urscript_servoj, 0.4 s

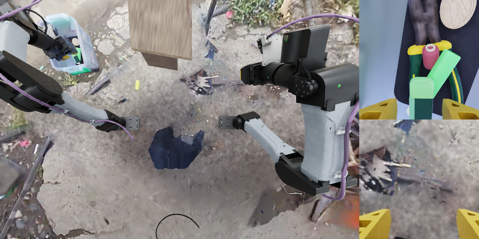R joints 14 59 73 -79 0 0, 200 -261 244, 41 10 -91, 24 -97 1, 52. L joints 32 113 86 -55 0 4, 340 518 66, 11 6 -99, 47 -88 0, 32. Camera 47 -6 725, -4 0 -100, -1 -100 0
servoj([0.2490, 1.0262, 1.2680, -1.3792, 0.0074, -0.0024]) # right
rq_move(111) # right
servoj([0.5520, 1.9807, 1.4968, -0.9634, 0.0050, 0.0619]) # left
rq_move(167) # left

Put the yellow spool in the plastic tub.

rq_move(110) # right
servoj([0.5339, 1.7631, 1.5883, -1.2061, 0.0975, 0.1887]) # left
